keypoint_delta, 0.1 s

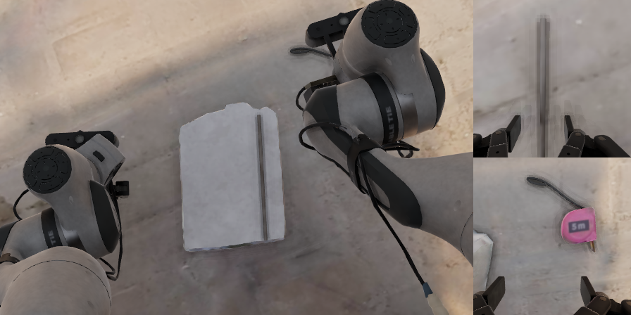R 194 1043 282, 1 100 1, 95 -2 30, 89. L -268 1158 110, -1 100 0, 100 1 5, 55. Camera 1180, 0 99 16, 100 0 0

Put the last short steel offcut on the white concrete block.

R526503536500498487494501504 L497508506504498499504500501
